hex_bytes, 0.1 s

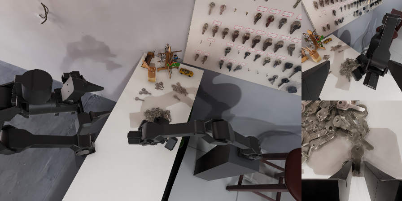R 28 868 259, 19 90 38, 85 4 -53, 16. L -157 481 248, 81 51 30, 36 -1 -93, 86. Camera 883, -2 89 46, 100 2 0

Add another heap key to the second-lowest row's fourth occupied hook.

800800800800800800FFF800800800800800800000
